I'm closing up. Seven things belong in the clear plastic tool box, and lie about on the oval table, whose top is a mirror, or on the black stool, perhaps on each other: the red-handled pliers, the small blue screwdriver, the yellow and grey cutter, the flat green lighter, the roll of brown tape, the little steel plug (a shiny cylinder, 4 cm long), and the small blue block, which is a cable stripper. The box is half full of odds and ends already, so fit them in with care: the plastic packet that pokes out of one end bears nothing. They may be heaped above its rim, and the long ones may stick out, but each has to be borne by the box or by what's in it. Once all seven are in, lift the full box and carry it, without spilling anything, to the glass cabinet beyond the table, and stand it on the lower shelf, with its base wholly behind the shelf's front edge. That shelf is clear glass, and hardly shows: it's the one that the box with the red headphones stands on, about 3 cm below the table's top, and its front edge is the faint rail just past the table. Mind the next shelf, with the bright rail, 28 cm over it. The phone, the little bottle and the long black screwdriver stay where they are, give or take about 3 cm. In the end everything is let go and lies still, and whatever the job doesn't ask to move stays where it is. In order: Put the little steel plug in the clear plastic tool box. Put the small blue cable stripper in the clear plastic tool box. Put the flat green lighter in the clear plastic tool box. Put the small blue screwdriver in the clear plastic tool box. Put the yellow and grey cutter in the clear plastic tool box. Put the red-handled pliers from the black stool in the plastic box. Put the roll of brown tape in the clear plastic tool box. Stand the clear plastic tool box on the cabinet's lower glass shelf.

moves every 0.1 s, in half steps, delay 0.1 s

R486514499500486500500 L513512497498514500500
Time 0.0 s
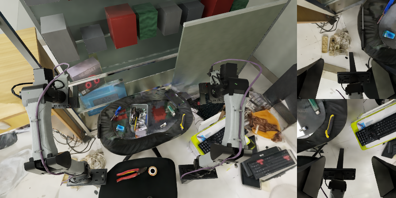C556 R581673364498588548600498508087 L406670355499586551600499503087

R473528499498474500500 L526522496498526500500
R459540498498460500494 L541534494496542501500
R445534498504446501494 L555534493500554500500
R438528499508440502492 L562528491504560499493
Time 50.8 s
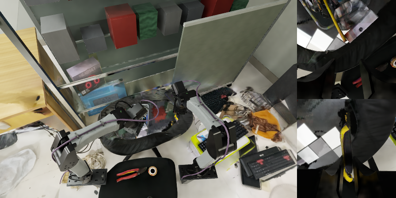C556 R546717372506593536598502481017 L483715339518593532585502447045

R423474503501494494490 L501514424499542498505
R426470506503496495490 L501514424499542498500
R426470506504496493490 L501516422498542500506
R428472507504496493490 L501516422498542500506
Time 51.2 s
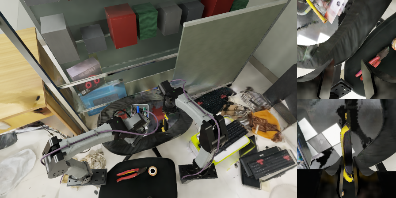C556 R531718373503594534599502486017 L483715327524593528573502432050

R429472505504494493490 L499516423498542500500
R429472505504494493490 L497518423498542500505
R429472505504494493490 L497516423498540500505
R431472505504494493490 L497516421498540500500
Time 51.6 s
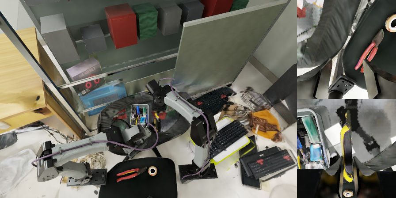C556 R516718375501594535600502491017 L482715314529593523558501419058

R431474503502494490490 L495522420498540501505
R432474501502494490490 L493530420498540501505
R434476502502492490490 L493534420498540501500
R445476496502494490490 L495556437498532501500
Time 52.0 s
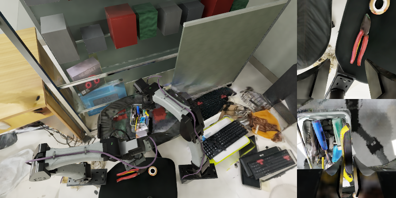C556 R500717378499594535600503495017 L482717301533593516541502409064

R460476494502494490490 L499570454498522500500
R475476494501496490490 L502578469498516500500
R485476492501496490490 L508568475499512498500
R498478491503498488490 L514544485500508494500
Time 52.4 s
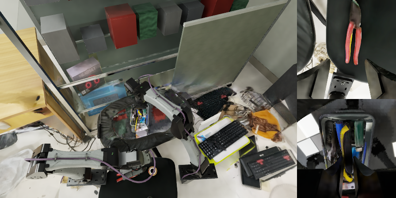C556 R490717380497593535600504498017 L479726293532594512530502405064

R510480486501498488490 L515540491500506494500
R516478485502500490490 L510542494
R515476491502500490490 L505546495
R517476492504500493490 L503544495
